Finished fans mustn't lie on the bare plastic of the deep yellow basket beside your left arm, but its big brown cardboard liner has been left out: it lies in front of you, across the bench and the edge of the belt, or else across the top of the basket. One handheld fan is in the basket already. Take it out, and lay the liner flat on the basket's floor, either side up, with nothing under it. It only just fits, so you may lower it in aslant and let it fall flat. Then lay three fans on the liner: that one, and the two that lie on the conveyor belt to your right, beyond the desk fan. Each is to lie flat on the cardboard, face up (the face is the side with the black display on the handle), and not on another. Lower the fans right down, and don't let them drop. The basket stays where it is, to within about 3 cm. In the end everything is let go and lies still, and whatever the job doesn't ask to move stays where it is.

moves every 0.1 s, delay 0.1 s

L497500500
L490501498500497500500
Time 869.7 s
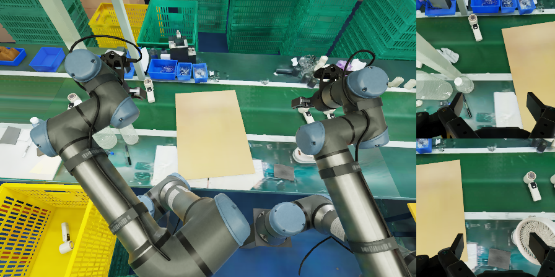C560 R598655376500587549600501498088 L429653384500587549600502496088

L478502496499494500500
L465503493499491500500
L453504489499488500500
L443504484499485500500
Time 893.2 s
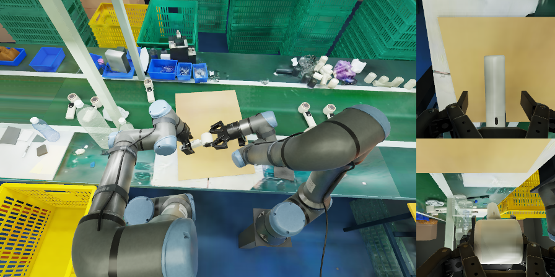C560 R501710370410542490511500401055 L487722369534594504489500599075

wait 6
R504494500 L496490499
R507489500 L493480499
R512481502 L488465499
R514478503 L486459499
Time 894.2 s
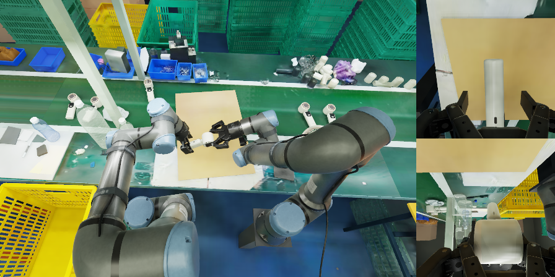C560 R502708370410542490511500401055 L486717369534594504489500599075

R525472508503501500490 L493459507501503502500
R535469512505502500490 L503465515501506504500
R543466516507503500490 L512468522501508505500
R545465517507503500490 L513467522500508506500
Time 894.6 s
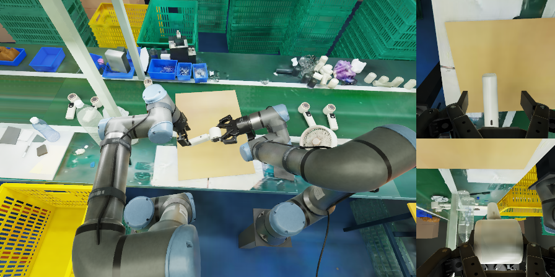C560 R512699372410543492510503401055 L485704372531595503493499600075

R546464517508503500490 L513465523500509506494
R546463517508503500490 L514466522500509506494
R546464516508503500490 L513466523501509506492
R546464517508503499490 L514466523501508506500
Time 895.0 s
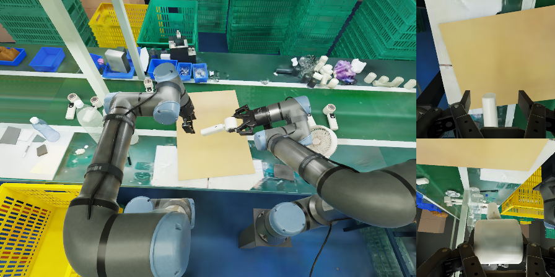C560 R529686378410544499506512401055 L490692380525597500505499600068

R547464517508503499490 L513465523501509506500
R546464517508503500490 L513465522501509506500
R547464516508503500490 L513465523501509506500
R547464516508503500490 L514466523501508506500
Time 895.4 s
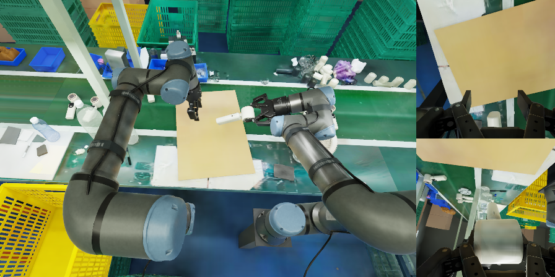C560 R545674383411544507503521402055 L495679388517599500516498599067

R547463516508503499490 L514466523500508506494
R547464517507503500490 L513466522501509506494
R547464517507503500490 L513465523501509506492
R547465517507503500490 L513466523501509506500
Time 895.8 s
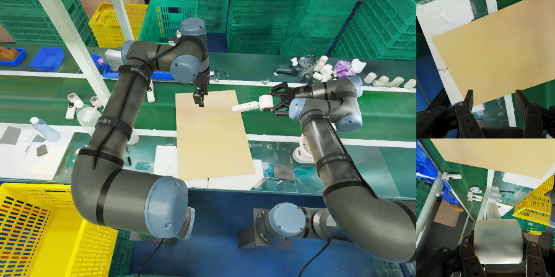C560 R563662388411544514500530405055 L500667396510600499526498596061

R545466516508502500490 L513467522500508506500
R543467515507502500490 L513469521500508505500
R536472513506502500490 L511473518501507504500
R530476511505502499490 L509477516501506504500
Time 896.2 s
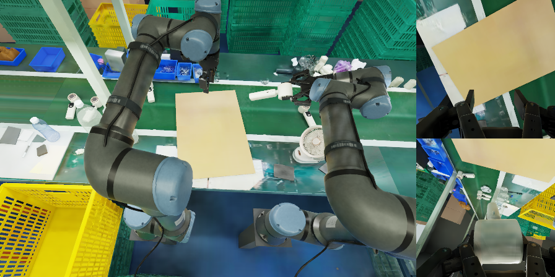C560 R579650393412543520497538408055 L505655403503600499536500593058

R517487506511498498490 L504487508501514502500
R508494502517493496490 L502495504500522501500
R501500499525488494490 L500500500500533500500
R500499499530486493490 L499500501500538500500
